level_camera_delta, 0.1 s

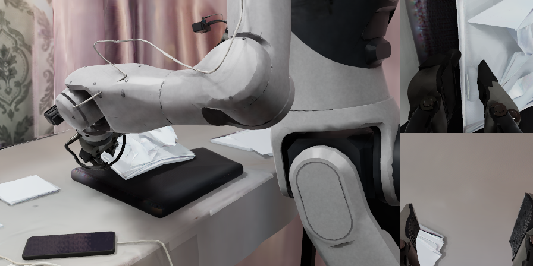R 58 286 1623, -40 91 2, 36 14 92, 88. L -205 377 1044, -7 69 72, 69 -48 53, 14. Camera 451, 0 30 96, 100 0 0

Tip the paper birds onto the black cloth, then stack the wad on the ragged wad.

R500500500500500500501 L506495495504499511486
